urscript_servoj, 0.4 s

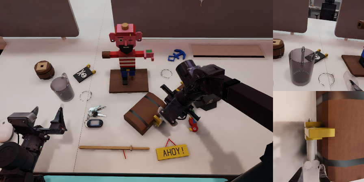R joints 22 94 69 -55 -18 -116, 286 -130 75, -1 35 -93, 65 71 26, 18. L joints 4 2 0 2 8 -8, 247 295 147, 100 -7 -6, -6 -99 16, 88. Camera -21 -14 690, 54 2 -84, 2 -100 -1
servoj([0.3836, 1.6467, 1.2125, -0.9593, -0.3217, -2.0203]) # right
rq_move(204) # right
servoj([0.0649, 0.0427, -0.0004, 0.0356, 0.1322, -0.1352]) # left
rq_move(0) # left

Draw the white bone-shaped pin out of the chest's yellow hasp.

servoj([0.3843, 1.6425, 1.2122, -0.9765, -0.3251, -2.0222]) # right
rq_move(207) # right
